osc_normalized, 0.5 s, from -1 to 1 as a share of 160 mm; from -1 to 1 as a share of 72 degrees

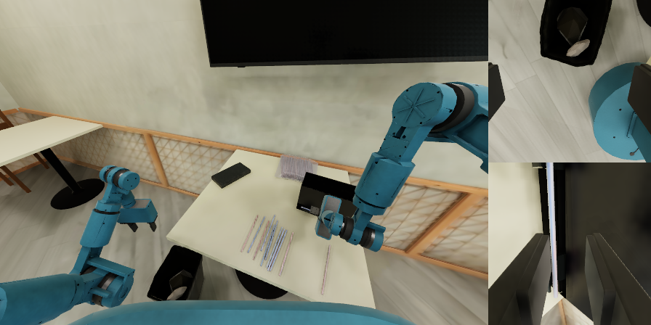R 506 -333 106, 65 -34 -68, 61 -31 73, 19. L 466 424 52, 1 0 -100, 2 -100 0, 72. Base. Camera 57 0 684, 82 1 -58, 1 -100 0

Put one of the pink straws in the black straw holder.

[-0.089, 0.044, 0.255, 0.042, 0.073, -0.005, 0.39, 0.000, 0.000, 0.000, 0.000, 0.000, 0.000, -1.00, 0.000, 0.000, 0.000]
